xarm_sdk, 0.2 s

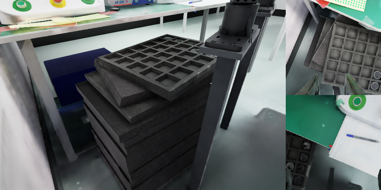R 269 -252 281, 45 5 -89, 7 -100 -2, 98. L 276 284 284, 41 1 -91, 8 -100 2, 31. Camera -77 675 127, 51 -65 -56, -80 -60 -3
right.set_servo_cartesian([268.6, -251.9, 280.5, -178.5, -26.6, 3.2])
right.set_gripper_position(850)
left.set_servo_cartesian([275.8, 284.2, 283.6, 178.6, -24.1, 5.1])
left.set_gripper_position(264)

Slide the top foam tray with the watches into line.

right.set_servo_cartesian([267.3, -225.6, 264.7, -179.2, -28.7, 11.3])
left.set_servo_cartesian([276.6, 295.9, 261.9, 176.2, -20.2, 12.0])
left.set_gripper_position(0)
